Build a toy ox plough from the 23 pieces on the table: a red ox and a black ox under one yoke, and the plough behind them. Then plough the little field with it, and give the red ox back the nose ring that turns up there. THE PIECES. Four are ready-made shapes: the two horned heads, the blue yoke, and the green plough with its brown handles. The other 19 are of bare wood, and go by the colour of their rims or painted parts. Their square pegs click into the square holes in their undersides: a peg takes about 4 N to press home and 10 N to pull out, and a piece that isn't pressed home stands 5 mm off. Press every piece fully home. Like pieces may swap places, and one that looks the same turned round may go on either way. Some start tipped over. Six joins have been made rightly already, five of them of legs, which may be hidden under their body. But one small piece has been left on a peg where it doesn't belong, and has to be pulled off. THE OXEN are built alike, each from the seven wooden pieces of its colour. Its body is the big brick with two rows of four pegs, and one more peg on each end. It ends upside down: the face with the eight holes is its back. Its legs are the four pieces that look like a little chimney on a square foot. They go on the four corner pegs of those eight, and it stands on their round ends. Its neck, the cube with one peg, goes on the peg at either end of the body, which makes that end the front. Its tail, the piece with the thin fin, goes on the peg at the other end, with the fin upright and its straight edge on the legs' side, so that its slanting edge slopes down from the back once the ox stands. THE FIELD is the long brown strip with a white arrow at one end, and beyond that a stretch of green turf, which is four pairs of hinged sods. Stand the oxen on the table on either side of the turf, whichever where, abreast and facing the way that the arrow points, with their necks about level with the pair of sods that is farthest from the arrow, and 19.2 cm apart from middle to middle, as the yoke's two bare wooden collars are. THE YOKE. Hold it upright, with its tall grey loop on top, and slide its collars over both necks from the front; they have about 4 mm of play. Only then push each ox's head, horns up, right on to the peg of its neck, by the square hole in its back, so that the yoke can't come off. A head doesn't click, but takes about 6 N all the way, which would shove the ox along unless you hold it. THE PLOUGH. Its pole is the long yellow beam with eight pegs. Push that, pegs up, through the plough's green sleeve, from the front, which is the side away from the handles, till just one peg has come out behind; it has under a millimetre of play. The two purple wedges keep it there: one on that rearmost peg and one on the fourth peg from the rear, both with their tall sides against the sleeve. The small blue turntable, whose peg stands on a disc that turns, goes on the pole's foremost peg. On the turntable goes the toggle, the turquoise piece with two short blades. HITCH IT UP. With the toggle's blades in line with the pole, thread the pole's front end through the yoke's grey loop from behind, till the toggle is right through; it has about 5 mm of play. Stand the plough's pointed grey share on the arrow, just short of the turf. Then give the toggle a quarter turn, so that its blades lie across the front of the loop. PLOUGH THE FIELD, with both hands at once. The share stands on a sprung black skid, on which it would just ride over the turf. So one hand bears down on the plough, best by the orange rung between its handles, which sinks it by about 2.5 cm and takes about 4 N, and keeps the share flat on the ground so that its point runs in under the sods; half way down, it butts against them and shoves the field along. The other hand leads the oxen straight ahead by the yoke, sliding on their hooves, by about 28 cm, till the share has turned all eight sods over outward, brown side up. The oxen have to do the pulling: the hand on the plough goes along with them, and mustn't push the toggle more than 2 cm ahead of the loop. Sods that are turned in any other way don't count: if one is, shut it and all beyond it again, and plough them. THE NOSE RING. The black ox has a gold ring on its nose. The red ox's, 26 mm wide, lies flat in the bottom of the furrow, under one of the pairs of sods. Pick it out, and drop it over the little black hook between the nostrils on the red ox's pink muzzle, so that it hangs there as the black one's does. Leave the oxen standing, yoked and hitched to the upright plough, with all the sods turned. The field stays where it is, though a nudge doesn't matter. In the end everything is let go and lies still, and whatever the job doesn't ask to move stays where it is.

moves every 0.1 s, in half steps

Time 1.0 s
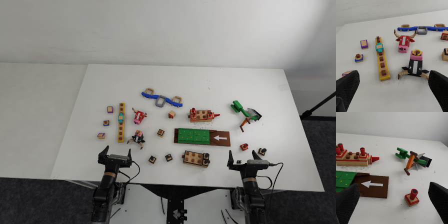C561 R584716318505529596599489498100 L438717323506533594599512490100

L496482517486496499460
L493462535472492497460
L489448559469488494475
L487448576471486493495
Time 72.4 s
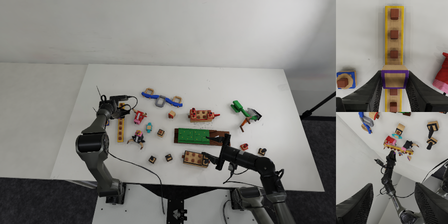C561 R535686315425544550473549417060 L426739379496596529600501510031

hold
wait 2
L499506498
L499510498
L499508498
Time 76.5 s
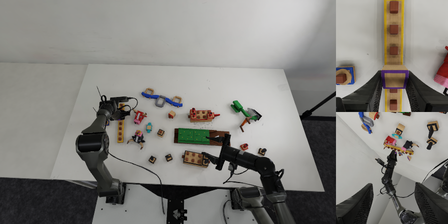C561 R535686315425544550473549417060 L426740377497597525600501509031

L499468514508500501490
L499474511506500501490
L499486506
L500494503
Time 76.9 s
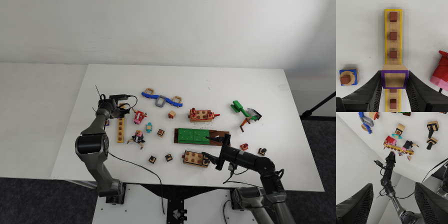C561 R535686315425544550473549417060 L426736379496596528600501509031

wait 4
L499506498
L497512497
L497514497
L497518497
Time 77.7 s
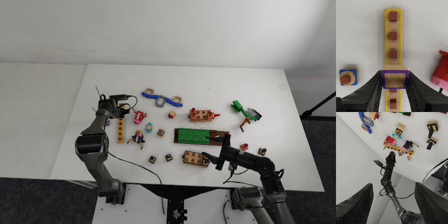C561 R535686315425544550473549417060 L426737379496596528600501509031

L499522498
L499520498
L499516498
L499514498
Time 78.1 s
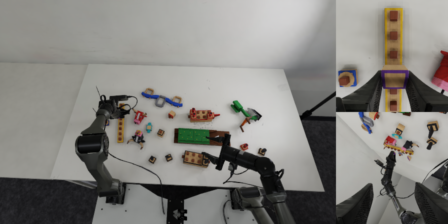C561 R535686315425544550473549417060 L426738379496596529600501509031

L499514498
L499514498
L499512498
L499512498
L499512498
L499512498
L499512498
L497510497
L500508497
L500504497
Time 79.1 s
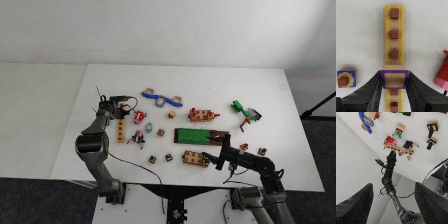C561 R535686315425544550473549417060 L426739378496596528600501509031

hold
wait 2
L500506500
L503510500
L503510500
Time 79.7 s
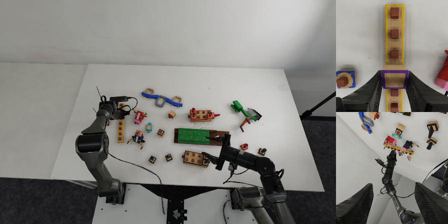C561 R535686315425544550473549417060 L426740378496596528600501509031

L503506500
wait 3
L503504500
L503508500
L503510500
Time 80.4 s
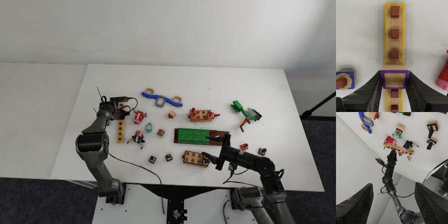C561 R535686315425544550473549417060 L426741378496596528600502509031

L503510500
L502510499
L502512499
L502510496
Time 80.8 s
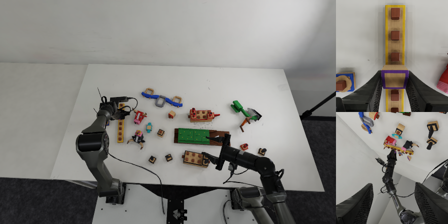C561 R535686315425544550473549417060 L426741379496595530600502509031

L501510494
L502510493
L502510493
L502510493
L502510493
L502510493
L502510493
L502510493
L502510493
L502510493
L502510493
L502510493
L502502496
L500492497
L500484497
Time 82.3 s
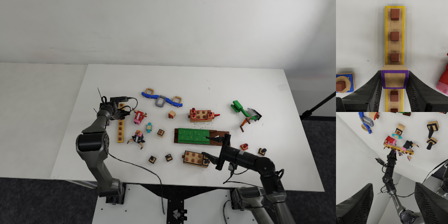C561 R535686315425544550473549417060 L426741379496595530600501509031

L502476499
L502466499
L502456499
L501458504506500501490
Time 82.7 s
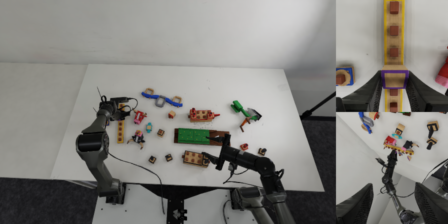C561 R535686315425544550473549417060 L426741377497597525600501509031

L499462508507500502490
L499466514510500502490
L499468514510500502490
L499468514510500502490
L499468514510500502490
L499470514508500501490
L499470514508500501490
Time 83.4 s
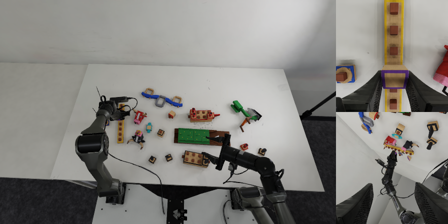C561 R535686315425544550473549417060 L426739377497597526600501509031

L499474511507500502490
L499478511507500502490
L499478511507500502490
L500480510
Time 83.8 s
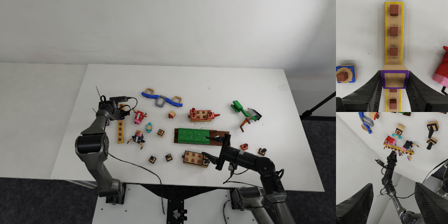C561 R535686315425544550473549417060 L426739377497596526599501510031

L500480510
L500480510
L500480510
L500480510
L500482510
L499484508
L499490508
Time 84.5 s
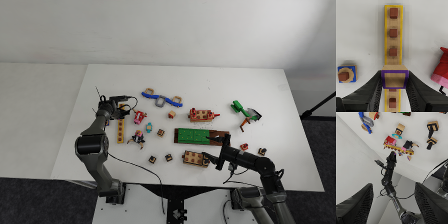C561 R535686315425544550473549417060 L427737377497596527599501510031

L499492508
L499492506
L499492506
L499492506
L499492506
L499492506
L499492506
L499494506
L500496503
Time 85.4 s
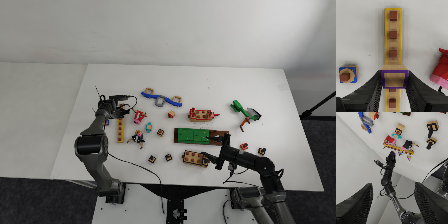C561 R535686315425544550473549417060 L427736378496596528600501510031

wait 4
L498506501
L497512500
L496514498
L497520497
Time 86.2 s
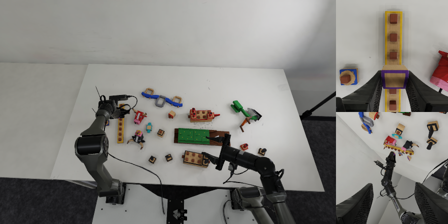C561 R535686315425544550473549417060 L426736379496595530600501510031

L498526494
L498524494
L499522493
L499518493
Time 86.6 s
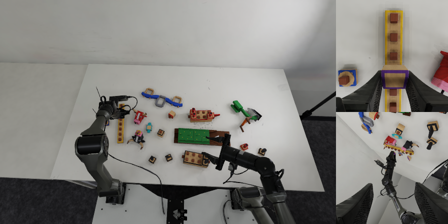C561 R535686315425544550473549417060 L426737379496595531600501510031

L499516493
L499516493
L499516493
L499514496
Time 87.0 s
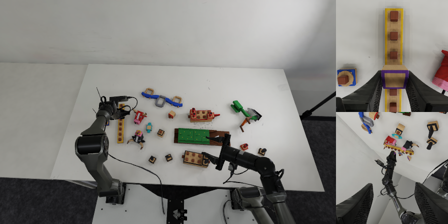C561 R535686315425544550473549417060 L426738378496595530600501510031

L499510496
L497510497
L497508497
L497508497
L497508497
L497508497
L497508497
L497508497
L499506498
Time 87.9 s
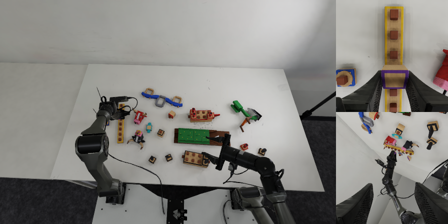C561 R535686315425544550473549417060 L426739378496596529600501510031

hold
hold
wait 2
L499506498
L499510498
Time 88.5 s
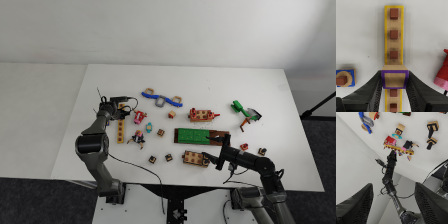C561 R535686315425544550473549417060 L426740378496596529600501509031

L500508497
L502504499
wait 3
L500504500
L499506498
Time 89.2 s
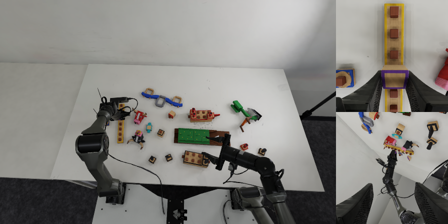C561 R535686315425544550473549417060 L426741378496596529600501509031

L499510498
L500510500
L500510500
L502510499
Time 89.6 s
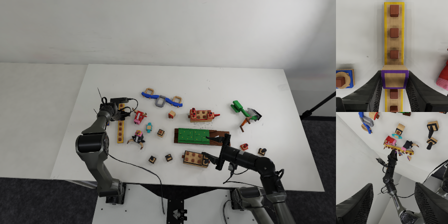C561 R535686315425544550473549417060 L426741378496596529600502509031

L500510500
L502510499
L502504499
hold
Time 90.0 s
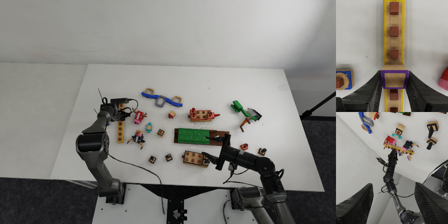C561 R535686315425544550473549417060 L426743378496596529600502509031

hold
L502512493496500498490
L501522486492500499490
L502530480489500499490
L504536476487500497490
L503540472485500497490
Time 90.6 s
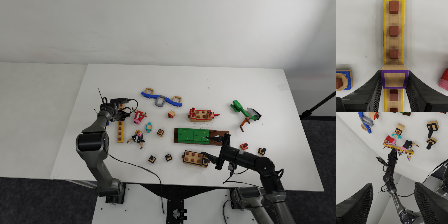C561 R535686315425544550473549417060 L426743378496596529600502509031

L503544469483500498490
L503542469483500498490
L503542469485500497490
L502526483492500499490
L500508497497500500490
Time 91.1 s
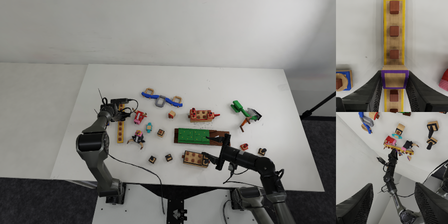C561 R535686315425544550473549417060 L426743378496596529600501509031

L500506497499500498490
L500502500500500500490
hold
L500504500
L500504500
L500504500
L500504500
L500504500
L500504500
L499504498
L499504498
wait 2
L500504497
hold
L502504499499500498530
L502502499499500498530
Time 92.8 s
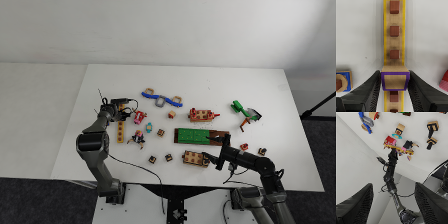C561 R535686315425544550473549417060 L426744378496596529600501509046

L500502497497500500524
L500494500500500500505
L500490503
L500488503
L500488503
L500488503
L500488503
L500488503
L500490503
L500490503
L500490503
L500490503
L500490503
L501490504
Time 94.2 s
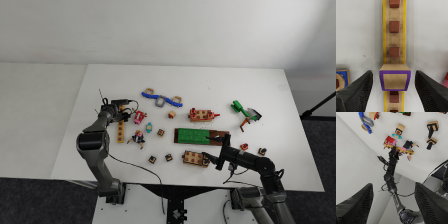C561 R535686315425544550473549417060 L426745377496596527600501509060

L500492503
L500494503
L500494503
L500496503
L500496503
L500496503
L500496503
L500496503
L500496503
L498496501
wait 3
L500494500
L500488500500500497500
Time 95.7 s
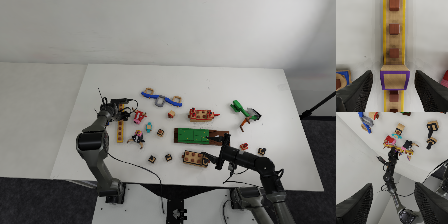C561 R535686315425544550473549417060 L426744377496596528600501509060

L500490500
L500494500
hold
hold
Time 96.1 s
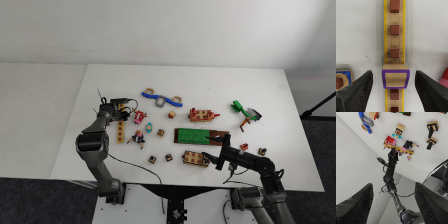C561 R535686315425544550473549417060 L426743377497596528600501509060

hold
L501500502499500498460
L501500502499500498460
L500500500500500500460
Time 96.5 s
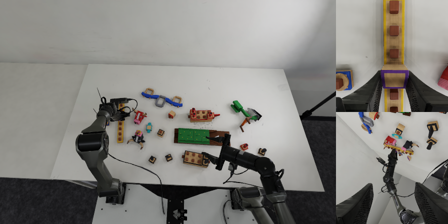C561 R535686315425544550473549417060 L426743378497596528600500509031

L500502500500500500471
L500502500500500500471
L500502500500500500471
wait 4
L501516492494500499490
L502528483492500499490
L502538475487500497490
L503546469485500497490
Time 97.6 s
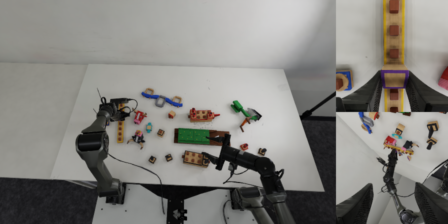C561 R535686315425544550473549417060 L426743378498596528600500508030

L503552463482500497490
L505556459480500498490
L504552461480500498490
L504552461480500498490
L502530477489500499490
L501508494498500501490
L500506497
L500502500500500500490
hold
L500504500
L500504500
L500504500
L500504500
L500504500
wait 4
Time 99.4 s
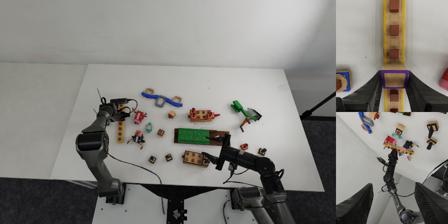C561 R535686315425544550473549417060 L426744378498596528600500509030

L500502500500500500530
L500504500500500500530
L500504500500500500524
L502502499500500500505
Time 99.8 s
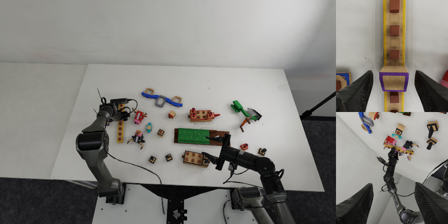C561 R535686315425544550473549417060 L426744378498596528600500509059

L500500497
hold
hold
hold
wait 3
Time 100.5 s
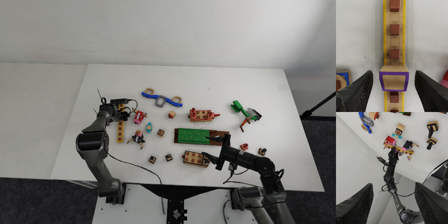C561 R535686315425544550473549417060 L426745377498596528600500509059

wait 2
L498492501497502500500
L497488500
L497488500
L498492501
L500492503
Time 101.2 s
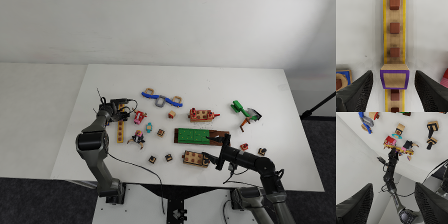C561 R535686315425544550473549417060 L426744377498596526600500508059

L500492503
L500492503
L500492503
L500492503
L500492503
L500492503
L500494503
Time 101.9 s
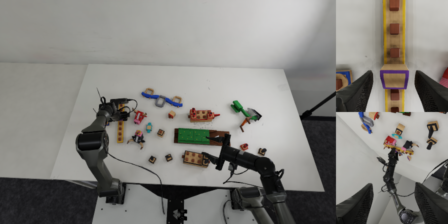C561 R535686315425544550473549417060 L426744377498596526600500508059

L498496501
hold
hold
L500498500498500501460
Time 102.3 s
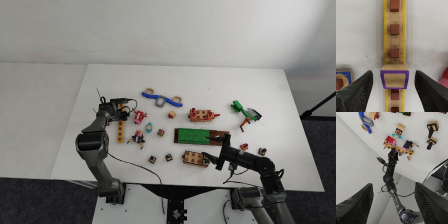C561 R535686315425544550473549417060 L426743377498596526600500508052

L500498500498500501460
L500498500500500500460
L500500500500500500470
L500500500500502500471
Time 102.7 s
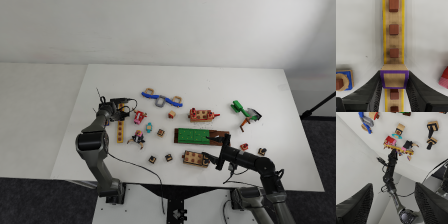C561 R535686315425544550473549417060 L426743377498596526600500508031

L500500500500500500471
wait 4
L500516490494500499490
L502530480489500499490
L503540472486500499490
L503552463483500498490
L504558458480500498490
L506566454477500498490
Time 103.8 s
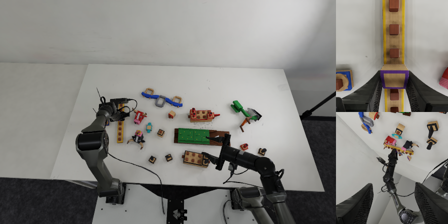C561 R535686315425544550473549417060 L426744377498596526600500508031

L506564454477502498490
L504562455477502498490
L502536475487502500490
L499512496497502500490
L500510497498502501490
L500506500500502500490
L500506500
L500508500
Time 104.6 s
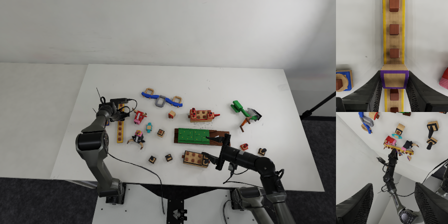C561 R535686315425544550473549417060 L426744377499596527600499508031

L500508500
L500508500
L500508500
L500508500
L500508500
L500506500
L500506500
L500506500
L500506500
L500506500
L500506500
L501522486493500501490
L502536475487500500490
L503548463482500500490
L503560453476500499490
L502568446473500499490
